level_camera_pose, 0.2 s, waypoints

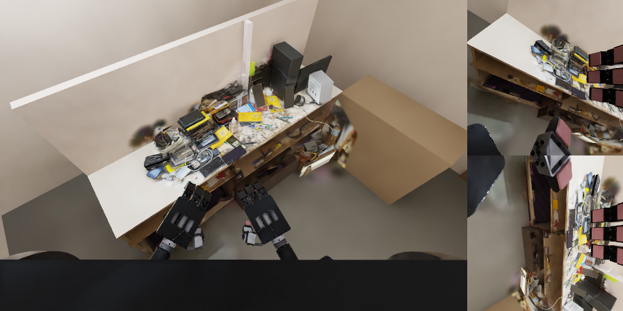R 64 864 295, -87 42 24, 30 7 95, 84, tips -30 89 163, -1 176 200, -5 202 177, -4 221 147. L -145 849 288, 74 62 26, 29 6 -95, 85, tips -27 -96 160, -1 -184 189, -10 -207 165, -10 -226 136. Base. Camera 1183, 0 83 55, 100 0 0
R516716324413542524530507595084t500500500i500500500m500500500r500500500 L464712322574562526529506405085t500500500i500500500m500500500r500500500 B500500500

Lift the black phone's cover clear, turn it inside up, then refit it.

R516715323412540526532507594084 L468713319575562523524506403084
